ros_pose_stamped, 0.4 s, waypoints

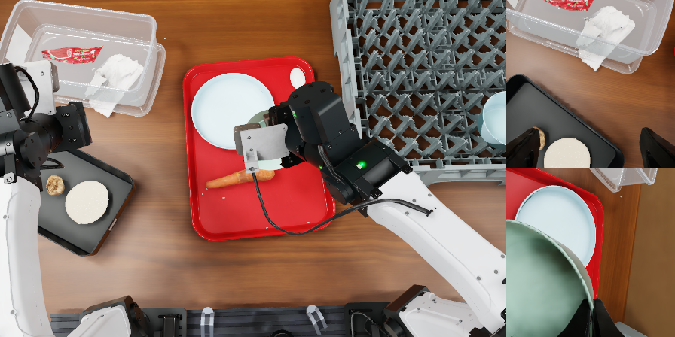R 341 -13 221, 61 43 -66, 69 12 71, 4. L 336 331 243, 57 9 -82, 14 -99 -1, 66. Camera 43 32 891, 30 -2 -95, -3 -100 1
right_pose: {position: {x: 0.3410, y: -0.0127, z: 0.2214}, orientation: {x: 0.537, y: 0.737, z: 0.389, w: 0.132}}
right_gripper: {position: 0.0036}
left_pose: {position: {x: 0.3356, y: 0.3313, z: 0.2431}, orientation: {x: -0.951, y: -0.063, z: -0.303, w: 0.026}}
left_gripper: {position: 0.0656}

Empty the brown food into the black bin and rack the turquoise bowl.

right_pose: {position: {x: 0.3543, y: -0.0674, z: 0.2460}, orientation: {x: 0.605, y: 0.693, z: 0.379, w: 0.100}}
right_gripper: {position: 0.0001}
left_pose: {position: {x: 0.3358, y: 0.2712, z: 0.2268}, orientation: {x: -0.958, y: 0.018, z: -0.287, w: 0.002}}
left_gripper: {position: 0.0665}
